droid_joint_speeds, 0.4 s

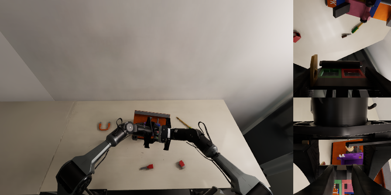R joints 31 79 -61 41 39 -88, 284 -43 258, 38 67 -65, 90 -11 41, 24. L joints -35 95 -73 -49 41 -80, 294 -43 234, 21 -74 -64, 91 -10 41, 63. Camera -52 34 926, 67 -2 -74, -1 -100 2

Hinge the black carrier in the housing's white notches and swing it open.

[-0.17, -0.18, -0.04, -0.04, 0.27, 0.01, 0.75, 0.00, 0.00, 0.00, 0.00, 0.00, 0.01, 0.78]
